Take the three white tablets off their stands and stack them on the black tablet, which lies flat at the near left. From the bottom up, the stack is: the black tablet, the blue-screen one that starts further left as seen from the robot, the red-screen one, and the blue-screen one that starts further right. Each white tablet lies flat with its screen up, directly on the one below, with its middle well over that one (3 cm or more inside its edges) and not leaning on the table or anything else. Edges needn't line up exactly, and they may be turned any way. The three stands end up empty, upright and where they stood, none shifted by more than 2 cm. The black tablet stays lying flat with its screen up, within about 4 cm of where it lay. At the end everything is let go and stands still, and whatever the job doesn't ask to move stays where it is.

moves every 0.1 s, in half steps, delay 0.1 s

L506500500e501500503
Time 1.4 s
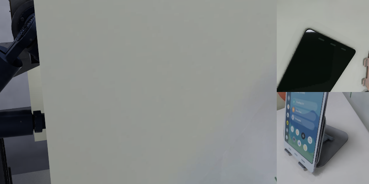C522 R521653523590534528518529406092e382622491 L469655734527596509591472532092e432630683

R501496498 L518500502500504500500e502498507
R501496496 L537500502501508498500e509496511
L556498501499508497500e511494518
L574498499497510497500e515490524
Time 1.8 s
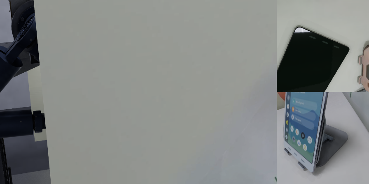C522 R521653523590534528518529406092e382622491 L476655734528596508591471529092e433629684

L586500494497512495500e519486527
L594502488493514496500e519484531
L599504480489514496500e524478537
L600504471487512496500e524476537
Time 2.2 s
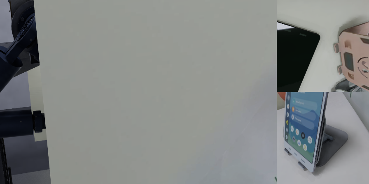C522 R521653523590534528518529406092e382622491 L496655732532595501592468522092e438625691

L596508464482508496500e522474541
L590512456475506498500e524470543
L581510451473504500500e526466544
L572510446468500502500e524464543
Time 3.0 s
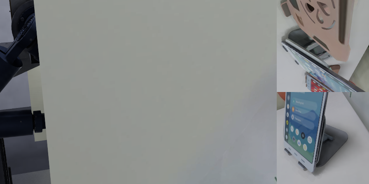C522 R521653523590534528518530406092e382622491 L531657710533586460592480533092e448610708

L527488456462482513500e512462535
L522484463462482513500e510462535
L518484470465482512500e507464532
L516482478468482513500e504470527
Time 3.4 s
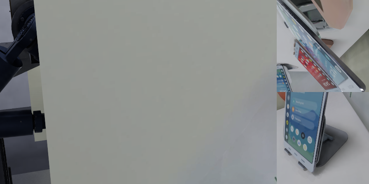C522 R521653523590534528518530406092e382622491 L537654700533574441587500548092e450602716

L512484483473484512500e505470525
L508484488480486510500e501480515
L505490491485490508500e500486513
L501498498492496506500e501490511
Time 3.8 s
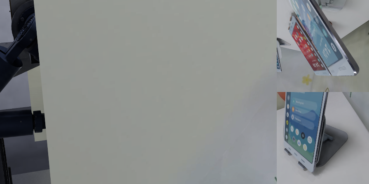C522 R521653523590534528518530406092e382622491 L540650696535564432581517557092e451596720

Le500496506
L497504503e499506497
L496504501e498510493
L496504501e499512491
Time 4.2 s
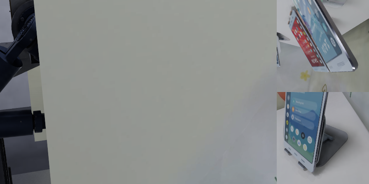C522 R521653523590534528518530406092e382622491 L541649696535563431580519557092e451594722

L495506503e498510493
L497504501e498510493
Le499510491
Le499510489
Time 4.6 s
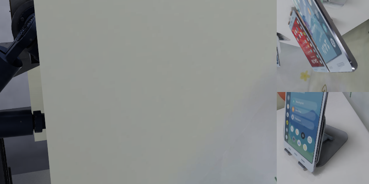C522 R521653523590534528518530406092e382622491 L541649696535563431580520557092e451595722

Le499510491
Le499510491
Le499510489
L499504489e495526488
L500508481499498497500e494538481
L499514477
L499518477
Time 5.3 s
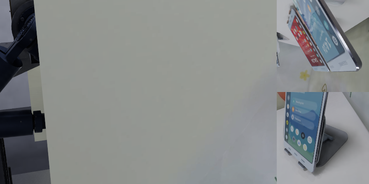C522 R521653523590534528518530406092e382622491 L541650694536563431579519558092e451598720

L501512477
L503510478
L501512477
L501512477501500498500
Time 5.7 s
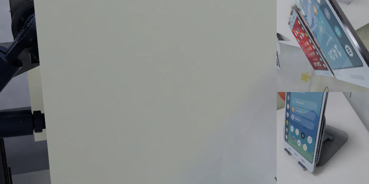C522 R521653523590534528518530406092e382622491 L541653689536562431579519558092e450602716

L494496486498502499483
L487482494496506501483
L492484499496504501495
L490482497496504501481
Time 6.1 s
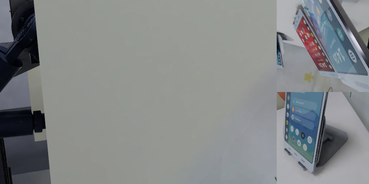C522 R521653523590534528518530406092e382622491 L540652686534561429580520556076e450604714

L485478495493506502481
L490486497496502501494e496504511
L491488495496502501481e493510508
L482484492493506502482
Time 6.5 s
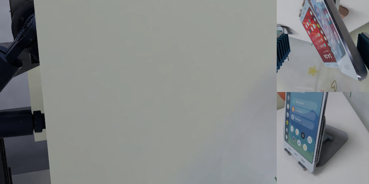C522 R521653523590534528518530406092e382622491 L538647686533558426582522553051e450603716

L482486492493506502477
L484490491494504500481
L487492494496504501494
L492496498498502499476
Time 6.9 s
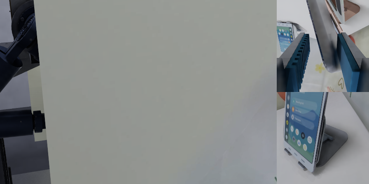C522 R521653523590534528518530406092e382622491 L534645684529555422583525549023e449604717

L498498499500500500477
L500502500500500500490
L500500500500500500491
L500500500500502500491
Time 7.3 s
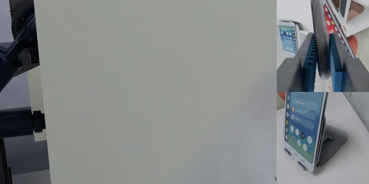C522 R521653523590534528518530406092e382622491 L533645684528555421583527548010e449604717

L506488502
L509478505
L507484504
L500484500
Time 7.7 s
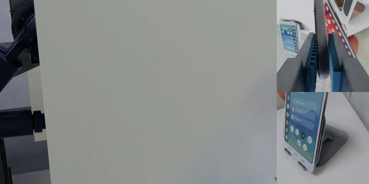C522 R521653523590534528518530406092e382622491 L534643684527555421584527548008e450602717

L494478498500500500493e496514494
L493478496500500500494
L493478496500500500494
L497488497
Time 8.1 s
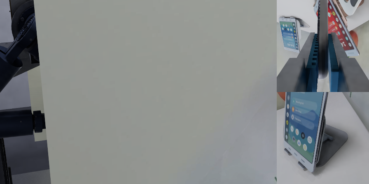C522 R521653523590534528518530406092e382622491 L534638684528555422584526548007e450603717

hold
hold
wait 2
L500498500e501500498
L502492501498498499494e501500492
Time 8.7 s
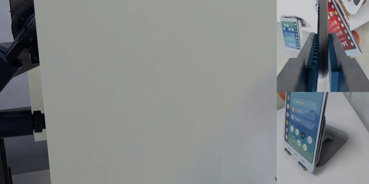C522 R521653523590534528518530406092e382622491 L533637684528555421584526548007e450603716

L504484501496496499494e503500484
L506480502494494500494e505496478
L506476502492492499494e507494473
L503476499491492501494e509494467
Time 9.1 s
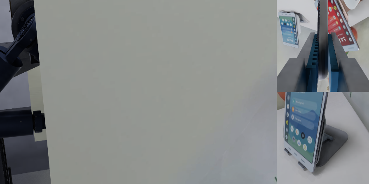C522 R521653523590534528518530406092e382622491 L534635684531552421582528550007e451603713

L497478495488492505494e510490463
L493480489486490506494e510488457
L488486484484490510494e510486451
L481492475481492513494e510482451
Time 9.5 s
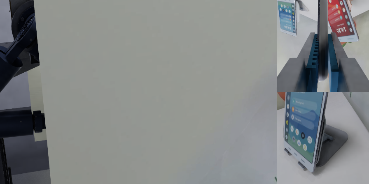C522 R521653523590534528518530406092e382622491 L533631683535546418577536553007e452601704

L473496466481494515494e507482447
L465502457479496519494e505480447
L460504447477498520494e505478447
L455504439476500522494e502478448
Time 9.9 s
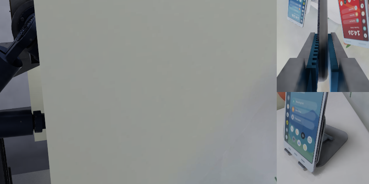C522 R521653523590534528518530406092e382622491 L526631675533537413569553549007e454597693

L451504436478502522494e501478450
L450502433481506521494e500478454
L449502435481506521494e498480460
L453498443481506519494e497482465
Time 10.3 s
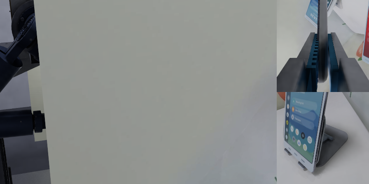C522 R521653523590534528518530406092e382622491 L517632663527529408561569540007e454593683

L461496452485506514494e497486472
L470496463490504511494e497490478
L482498477496504507494e498494487
L494498492e501496498
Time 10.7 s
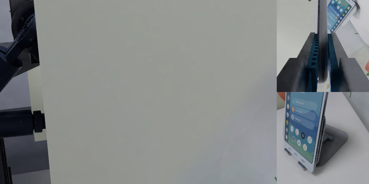C522 R521653523590534528518530406092e382622491 L508631652520521404552580529007e453590677

hold
hold
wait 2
L502500501496496501494e499502497
L511498510488482505494e497506495
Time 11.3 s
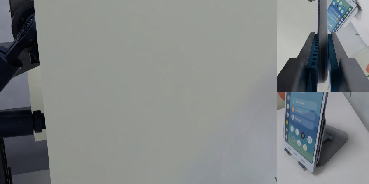C522 R521653523590534528518530406092e382622491 L508631652520521404552581528007e453590676

L521496526478466510494e496508492
L528500545470452515494e494512492
L526512563462442521494e493514489
L513526584458432526494e492516487
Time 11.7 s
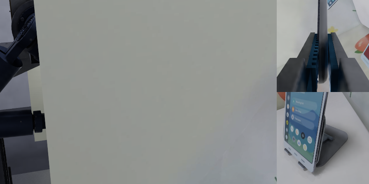C522 R521653523590534528518530406092e382622491 L513630659546506412537590525007e452591674

L491544604458424533494e490514484
L465564615459420535494e492514485
L434580613460420540494e492514487
L403586605463424543494e494512487
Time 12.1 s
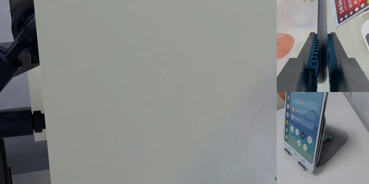C522 R521653523590534528518530406092e382622491 L509641682588500452502600504007e450594671

L381584590467428542494e494512487
L368576571474436540494e495510490
L368560552479446537494e496508492
L384544534485456533494e498504493
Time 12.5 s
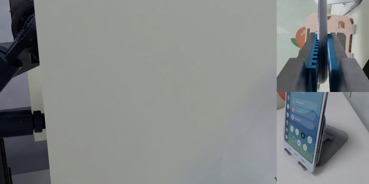C522 R521653523590534528518530406092e382622491 L483659701597524500476594475007e449596669

L410528519490468524494e499502496
L446514510493482515494e499502497
L480506502498494506494e500500500
hold
